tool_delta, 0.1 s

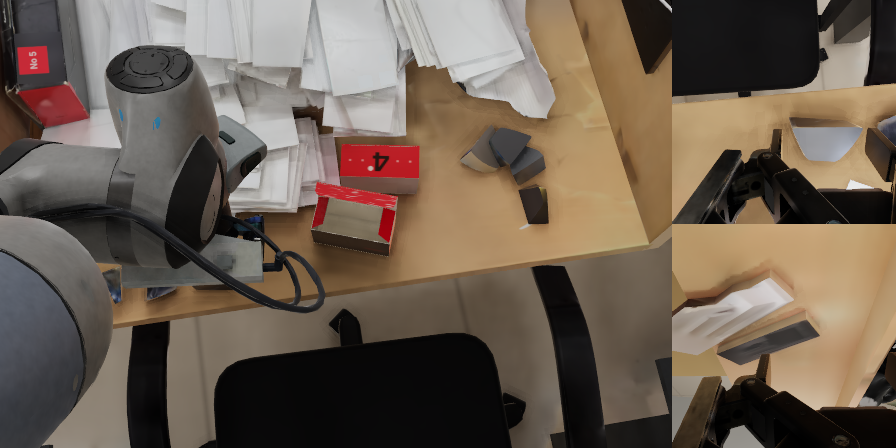R 445 457 410, -6 86 50, -99 2 -15, 87. L -187 837 216, -4 97 -25, -100 -6 -7, 66. Camera 861, -4 95 31, 100 5 0

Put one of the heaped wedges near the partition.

R500500500500500500501 L500501483499500500499
